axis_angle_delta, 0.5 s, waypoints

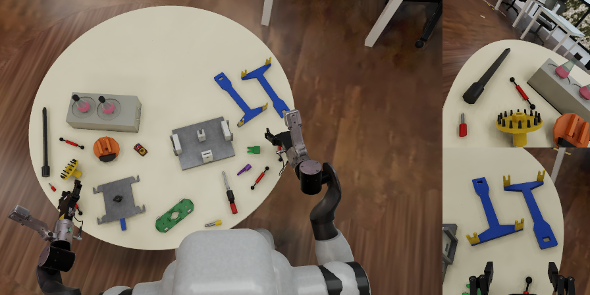R 467 -228 140, 82 11 -56, 14 -99 2, 71. L 365 495 59, 91 7 -41, 31 -78 54, 71. Camera 63 -4 1176, 33 -2 -94, -11 -99 -2

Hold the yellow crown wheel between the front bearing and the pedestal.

left position: 1.0 0.0 -0.6; rotation: -0.27 0.48 0.84 0.1; gripper: 3.5
